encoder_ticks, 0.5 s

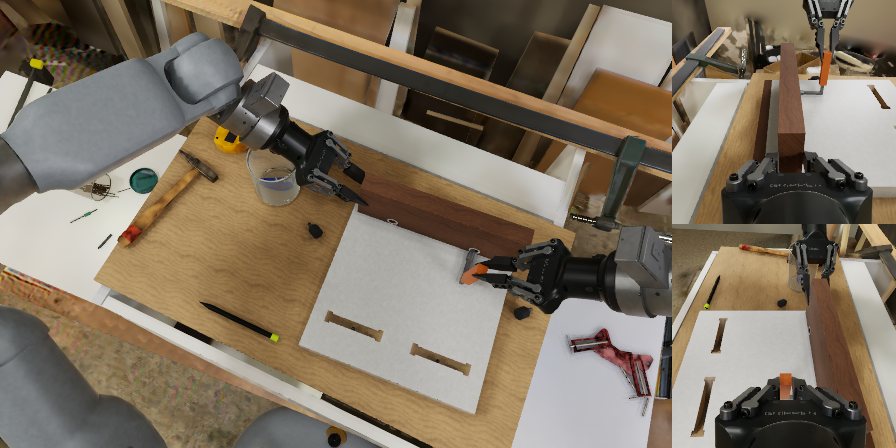R joints -94 -52 61 96 91 -9 -65, 429 -83 496, -2 69 -72, 100 3 1, 14. L joints 102 45 -52 -89 -95 -1 63, 488 113 458, 5 -82 -58, -100 -7 1, 28. Camera 167 18 1161, 34 15 -93, 42 -91 0
976,1456,2740,3139,3082,1944,1311,14,3209,2557,1457,1033,969,2042,2769,28

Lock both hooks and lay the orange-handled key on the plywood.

1005,1270,2781,3114,3069,1830,1311,7,3209,2557,1458,1033,971,2042,2769,0
